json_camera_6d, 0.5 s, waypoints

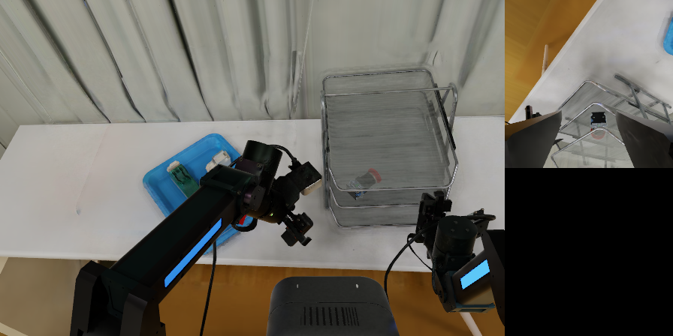R 373 77 902, 8 -55 83, -10 -84 -54, 38. L 84 96 810, 53 27 80, -53 -63 56, 55. Camera 916, -14 -59 -80
{"right": {"position": [0.373, 0.077, 0.902], "rotation": [-0.992, 0.037, 0.123, -0.098, -0.835, -0.541], "gripper": 0.038}, "left": {"position": [0.084, 0.096, 0.810], "rotation": [-0.661, 0.725, 0.195, -0.528, -0.634, 0.565], "gripper": 0.055}}

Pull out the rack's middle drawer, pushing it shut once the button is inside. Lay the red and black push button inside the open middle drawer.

{"right": {"position": [0.364, 0.090, 0.893], "rotation": [-0.993, 0.069, 0.099, -0.111, -0.843, -0.526], "gripper": 0.038}, "left": {"position": [0.084, 0.096, 0.810], "rotation": [-0.660, 0.726, 0.194, -0.529, -0.632, 0.565], "gripper": 0.056}}
